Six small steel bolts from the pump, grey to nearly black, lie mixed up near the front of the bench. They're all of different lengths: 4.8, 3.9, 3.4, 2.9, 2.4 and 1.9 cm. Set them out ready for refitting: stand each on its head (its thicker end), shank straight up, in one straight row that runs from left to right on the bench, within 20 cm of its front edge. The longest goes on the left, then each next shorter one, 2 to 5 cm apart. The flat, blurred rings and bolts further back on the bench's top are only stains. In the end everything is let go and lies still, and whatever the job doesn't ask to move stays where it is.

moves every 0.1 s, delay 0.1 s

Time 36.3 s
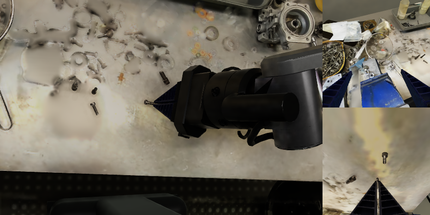C573 R549677269466594509485504401006e640593271 L449625268527558577594502465103e455584154

R493492502511485501495
R494496500511485500495
R493496499511484500495
R493496500511484501495
R492496500512485501495
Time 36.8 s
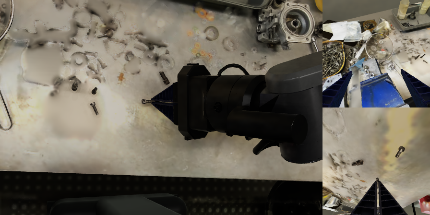C573 R546674270461590518513525404006e639590272 L449625268527558577594502465103e455584154

R493497500512485501495
R493497499511484501495
R493497500511485501495
R493497502512486501495
R493498501512485501495
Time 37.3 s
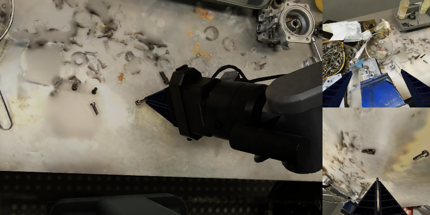C573 R543673271454585526537545419006e638590272 L449625268527558577594502465103e455584154

R492498500512485501495
R493498500512485501495
R492498499512485501495
R493498501512486501495
R492498501512486501495
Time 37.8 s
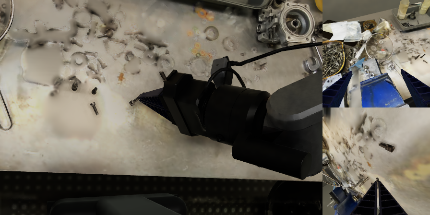C573 R539672272445577531555562444006e639590272 L449625268527558577594502465103e455584154

R492499501513486501495
R492499501513486501495
R493500500512486501495
R493500501512486501495e507511495
R494501502513487501495e508513494
